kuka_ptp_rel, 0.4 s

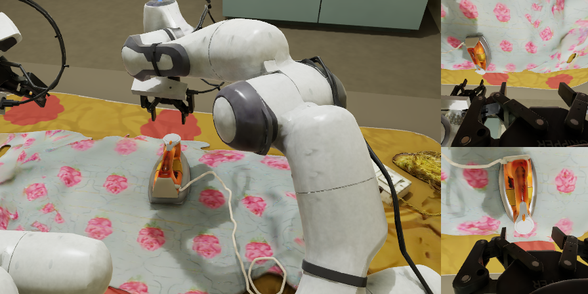R joints 29 43 11 -71 -7 114 38, 602 201 188, 1 2 -100, -2 100 2, 81. L joints 6 -55 24 -154 10 128 18, 346 433 399, 46 -1 -89, -2 100 -2, 88. Camera -318 -101 916, 75 13 -65, 17 -99 0

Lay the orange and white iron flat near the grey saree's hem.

END
